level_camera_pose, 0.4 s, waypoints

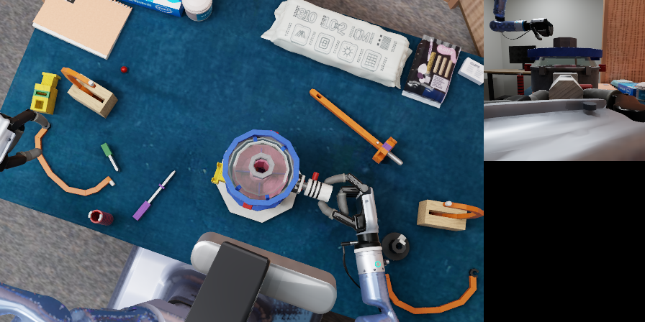R 184 1227 133, -91 -26 31, 32 0 95, 36, tips -23 79 134, -29 133 134, -29 84 76, -47 87 73, -63 88 64. L -389 1052 222, 72 69 8, 29 -41 87, 46, tips 33 76 136, 38 140 133, 36 85 76, 53 87 71, 71 91 66. Camera 1363, 0 99 17, 100 0 0
R546807283409474531532500595036t500500500i500500500m500500500r500500500l500500500 L403763306572569508529459587046t500500500i500500500m500500500r500500500l500500500

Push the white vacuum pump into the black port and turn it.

R544807284409474531532500595000 L403763306572569508529459587052
